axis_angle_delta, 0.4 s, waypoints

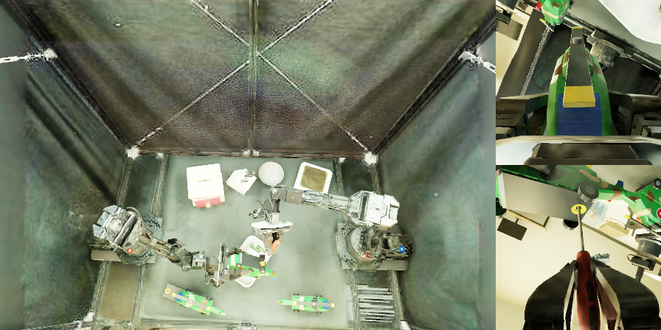R -63 -78 238, -85 6 -52, 22 -86 -46, 13. L -103 0 174, -2 -99 -10, 90 3 -43, 52. Camera -216 -3 1244, 43 1 -90, 3 -100 0

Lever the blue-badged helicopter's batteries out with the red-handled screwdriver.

right position: -0.2 0.0 0.2; rotation: 0.44 -0.36 0.82 21.3; gripper: 0.0
left position: 0.0 0.0 0.0; gripper: 1.1
